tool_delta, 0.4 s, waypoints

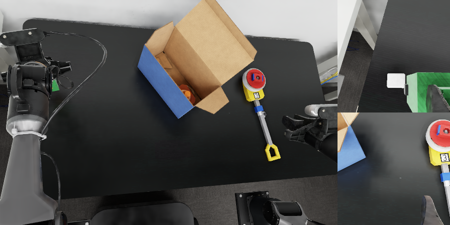R 495 570 152, -10 79 61, 99 1 15, 30. L -168 648 267, -17 86 49, 95 1 31, 18. Camera 850, 24 94 25, 97 -25 0

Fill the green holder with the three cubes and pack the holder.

R500500500500500500499 L510463507499500502482
